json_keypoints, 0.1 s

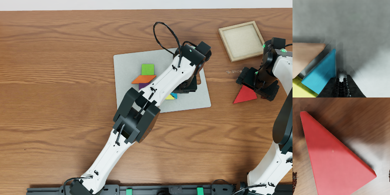R 373 -333 29, 4 -1 -100, -55 -84 -2, 85. L 376 -61 19, -1 6 -100, 1 -100 -6, 0. Camera 31 35 895, 34 3 -94, 0 -100 -3
{"right": {"points": [368.6, -332.4, 148.8, 402.0, -289.3, 29.7, 344.6, -377.2, 28.0]}, "left": {"points": [378.1, -68.2, 139.2, 376.4, -70.8, 18.8, 376.3, -50.8, 20.0]}}

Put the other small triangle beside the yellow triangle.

{"right": {"points": [368.1, -329.6, 134.3, 395.5, -285.0, 14.1, 338.2, -373.8, 14.6]}, "left": {"points": [378.6, -67.9, 140.8, 379.2, -68.1, 20.4, 378.8, -48.2, 22.1]}}
